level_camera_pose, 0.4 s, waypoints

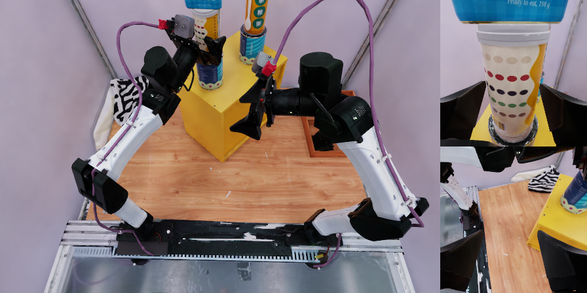R 38 469 380, -93 25 27, 28 0 96, 88. L -41 413 613, 48 -36 80, 86 0 -51, 86. Camera 939, -2 86 51, 100 2 0
R510617345407525527528500596088 L490603403548464580586500449086

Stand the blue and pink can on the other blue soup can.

R510617345407526527528500596089 L490612404549474583586500449089
